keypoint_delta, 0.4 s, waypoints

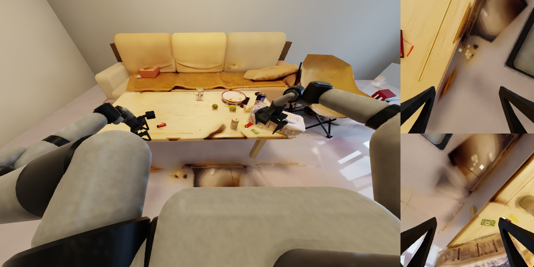R 333 395 425, -6 100 -6, -61 1 79, 89. L -298 455 439, 33 93 15, 42 0 -91, 89. Base. Camera 565, 0 72 69, 100 1 0

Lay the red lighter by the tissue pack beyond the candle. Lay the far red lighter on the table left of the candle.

R500500500 L500500500 B519500500
